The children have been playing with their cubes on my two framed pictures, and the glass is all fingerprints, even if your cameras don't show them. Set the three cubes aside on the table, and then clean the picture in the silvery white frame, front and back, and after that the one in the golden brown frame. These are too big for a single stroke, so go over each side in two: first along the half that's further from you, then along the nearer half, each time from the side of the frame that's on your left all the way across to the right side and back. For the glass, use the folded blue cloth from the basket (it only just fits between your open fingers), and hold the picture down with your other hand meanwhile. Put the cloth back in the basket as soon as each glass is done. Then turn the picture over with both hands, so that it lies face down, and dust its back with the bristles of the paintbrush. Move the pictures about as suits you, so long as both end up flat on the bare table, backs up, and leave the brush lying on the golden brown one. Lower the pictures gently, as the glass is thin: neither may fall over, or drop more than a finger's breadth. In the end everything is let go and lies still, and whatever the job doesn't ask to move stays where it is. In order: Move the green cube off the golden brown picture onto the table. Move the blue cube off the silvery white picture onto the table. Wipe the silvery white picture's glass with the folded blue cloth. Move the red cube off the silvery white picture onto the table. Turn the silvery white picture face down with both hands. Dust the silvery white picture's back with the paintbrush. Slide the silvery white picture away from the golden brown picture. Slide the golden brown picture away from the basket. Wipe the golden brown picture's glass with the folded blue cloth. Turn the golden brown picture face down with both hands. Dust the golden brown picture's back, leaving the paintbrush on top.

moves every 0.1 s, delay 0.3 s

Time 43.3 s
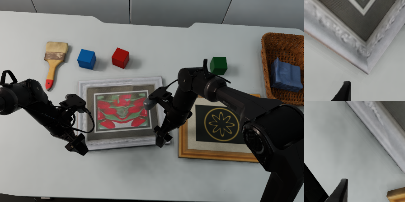C565 R525695311482592464557539572099 L457694302536589471565454439099

R500497496
R500498498
R499498499
hold
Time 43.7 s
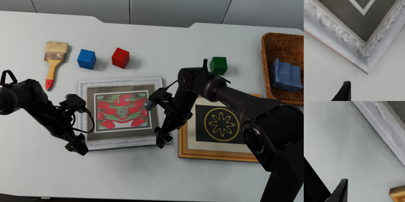C565 R525695310483591462557541572099 L457694302536589471565454439099

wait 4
R500508501 L500509500
R500517501 L500517500
R500524502 L499525501
R501530501 L498529501
R502529500 L498527502
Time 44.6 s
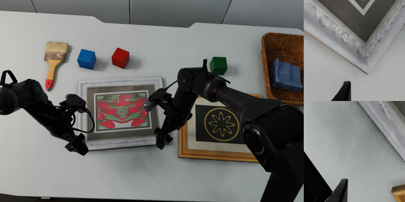C565 R525695309483591462556541572099 L457695302536588470565453440099

R502525500 L499524501
R502521501 L499519501
R503518501 L499517501
R503514500 L498512501
